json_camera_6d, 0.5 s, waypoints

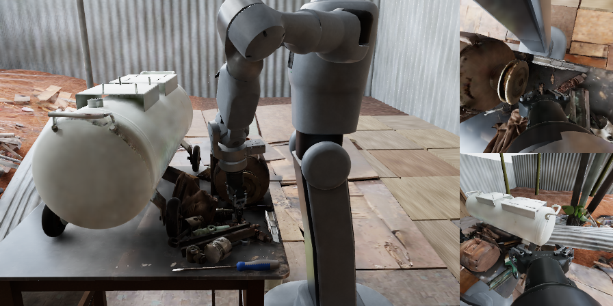R -41 -304 1707, -74 65 -14, -41 -28 87, 102. L 26 192 1225, 8 87 48, 29 44 -85, 14. Camera 572, 0 -95 -30
{"right": {"position": [-0.041, -0.304, 1.707], "rotation": [-0.528, -0.703, -0.476, -0.409, -0.281, 0.868], "gripper": 0.102}, "left": {"position": [0.026, 0.192, 1.225], "rotation": [0.952, -0.214, 0.219, 0.294, 0.441, -0.848], "gripper": 0.014}}

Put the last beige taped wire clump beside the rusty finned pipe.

{"right": {"position": [-0.041, -0.304, 1.707], "rotation": [-0.528, -0.703, -0.476, -0.409, -0.281, 0.868], "gripper": 0.102}, "left": {"position": [0.025, 0.190, 1.224], "rotation": [0.952, -0.213, 0.220, 0.294, 0.441, -0.848], "gripper": 0.028}}
